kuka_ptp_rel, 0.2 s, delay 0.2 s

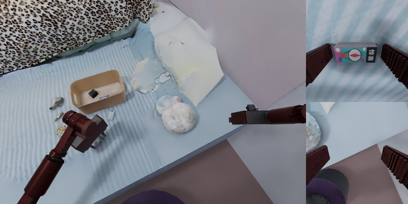R joints 150 -60 -96 -112 32 112 16, 544 -379 200, 34 0 -94, 0 -100 0, 76. L joints 40 92 -64 -89 -6 103 -83, 504 289 19, 0 0 -100, 82 -57 0, 71. Base. Head 0 60. Camera 295 -1 784, 50 0 -87, 0 -100 0

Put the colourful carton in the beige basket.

L: GRIP(55.9)
